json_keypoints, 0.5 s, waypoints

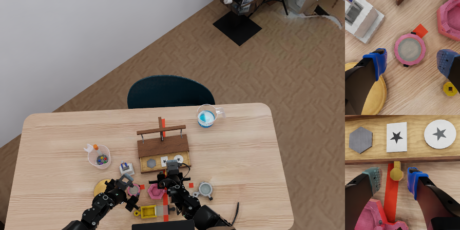R 318 -8 34, 62 17 -77, 7 -98 -16, 34. L 253 141 58, 43 -36 -83, -64 -77 -1, 65. Camera -29 -26 1299, 44 -2 -90, -6 -100 -1
{"right": {"points": [243.6, -28.3, 125.9, 315.9, 18.4, 38.0, 319.5, -34.6, 29.4]}, "left": {"points": [201.2, 183.9, 157.3, 225.5, 108.8, 57.4, 280.2, 173.8, 57.9]}}

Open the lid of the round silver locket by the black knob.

{"right": {"points": [254.0, -28.6, 156.7, 327.0, 18.3, 69.7, 331.1, -34.5, 61.2]}, "left": {"points": [201.2, 184.0, 157.1, 225.3, 108.7, 57.2, 280.4, 174.2, 57.7]}}
